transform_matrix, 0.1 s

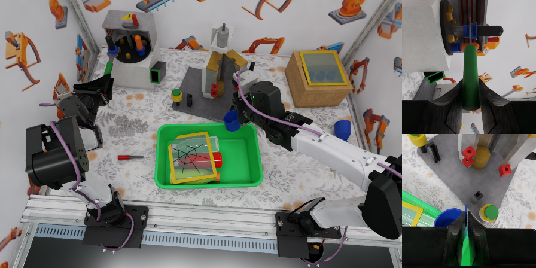R 336 -66 182, 76 43 -49, 53 -84 8, 3. L 414 374 200, 100 0 4, -4 0 100, 20. Camera -131 35 850, 47 1 -88, 5 -100 1
right matrix: 0.378 0.533 0.757 0.336 0.324 -0.842 0.432 -0.066 0.867 0.082 -0.491 0.182; gripper: 0.003
left matrix: 0.002 -0.041 0.999 0.414 1.000 -0.001 -0.002 0.374 0.001 0.999 0.041 0.200; gripper: 0.020

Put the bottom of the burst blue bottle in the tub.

right matrix: 0.385 0.686 0.617 0.307 0.423 -0.725 0.543 -0.066 0.820 0.051 -0.570 0.198; gripper: 0.000
left matrix: 0.002 -0.040 0.999 0.414 1.000 -0.001 -0.002 0.374 0.001 0.999 0.040 0.200; gripper: 0.004
